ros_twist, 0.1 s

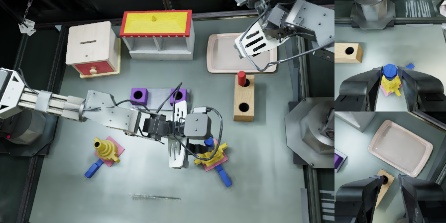R 164 -267 222, 37 22 -90, 50 -87 -1, 22. L -74 -158 169, -1 -70 -71, -100 1 0, 23. Camera -241 -192 854, 33 20 -92, 7 -98 -18

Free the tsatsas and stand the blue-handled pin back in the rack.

right_twist: {linear: {x: 0.000, y: 0.000, z: 0.000}, angular: {x: 0.00, y: 0.00, z: 0.00}}
right_gripper: {position: 0.023}
left_twist: {linear: {x: -0.001, y: -0.002, z: -0.017}, angular: {x: -0.04, y: 0.02, z: -0.01}}
left_gripper: {position: 0.010}
